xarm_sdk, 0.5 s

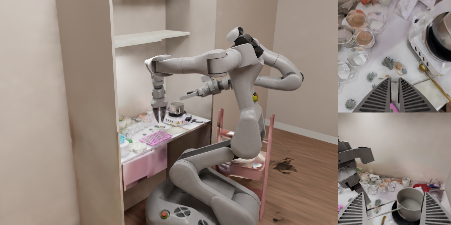R 353 -262 205, 92 -1 -38, -2 -100 -2, 119. L 477 -145 64, 5 -22 -97, -82 -56 8, 16. Camera -301 1666 836, 35 -87 -34, -93 -37 0
right.set_servo_cartesian([353.2, -261.7, 204.7, -176.3, -67.4, -4.4])
right.set_gripper_position(843)
left.set_servo_cartesian([477.1, -145.0, 64.2, 175.0, -12.2, -54.7])
left.set_gripper_position(116)

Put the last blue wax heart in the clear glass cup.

left.set_servo_cartesian([461.8, -162.9, 50.6, 174.9, -11.2, -55.4])
left.set_gripper_position(128)
